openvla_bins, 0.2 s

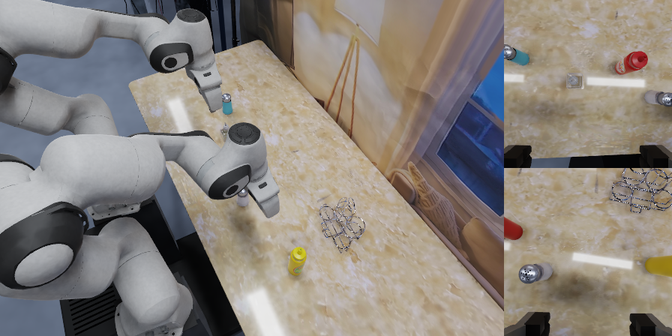R 8 77 981, 9 54 84, 52 70 -50, 58. L -142 -216 1093, 3 57 82, 43 73 -53, 78. Camera 1082, -1 -57 -82

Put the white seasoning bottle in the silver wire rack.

121 121 148 131 130 123 193 128 128 128 128 128 128 255
